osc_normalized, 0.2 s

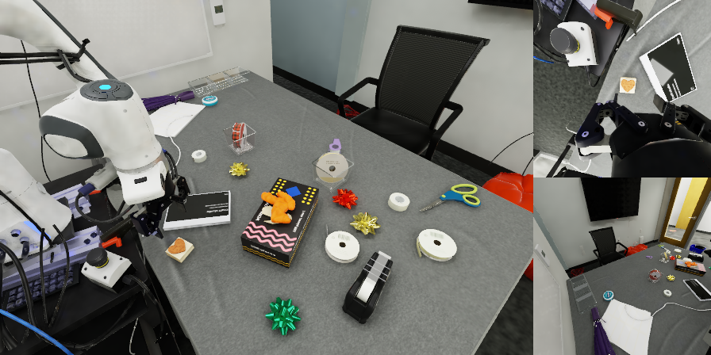R 279 -253 109, -2 2 -100, 89 45 -1, 80. Camera 258 -721 611, 40 61 -68, 81 -59 -5

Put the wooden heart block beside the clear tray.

[-0.014, -0.009, -0.033, 0.000, -0.001, -0.005, -0.83]
